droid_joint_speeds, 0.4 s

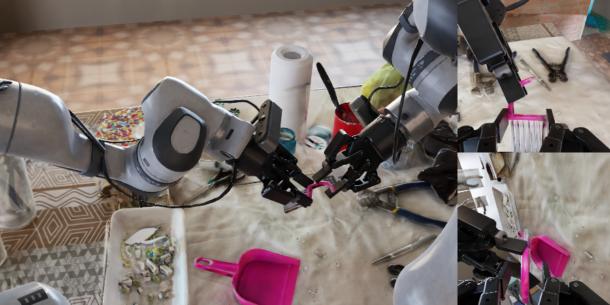R joints 0 17 -18 -129 51 97 -46, 425 -241 139, -20 82 -54, -19 -57 -80, 42. L joints 31 70 -71 -121 22 157 71, 421 -203 130, -26 -77 -58, -95 32 1, 50. Camera -349 82 887, 76 -13 -63, -17 -99 0

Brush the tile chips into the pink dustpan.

[0.02, 0.00, 0.03, -0.05, 0.06, 0.06, -0.03, 0.53, 0.00, 0.00, 0.00, 0.00, 0.01, 0.00, 0.00, 0.88]
